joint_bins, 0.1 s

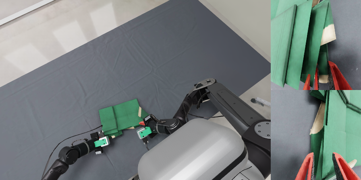R joints -5 152 -37 -80 -92 18, 276 -19 71, 46 42 -78, 89 -18 43, 24. L joints -6 128 -71 -2 39 68, 337 178 23, -5 -65 -76, -94 28 -18, 12. Camera 218 67 926, 27 -19 -94, -58 -82 0

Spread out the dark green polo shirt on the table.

133 129 128 138 129 133 83 127 126 133 130 129 124 0
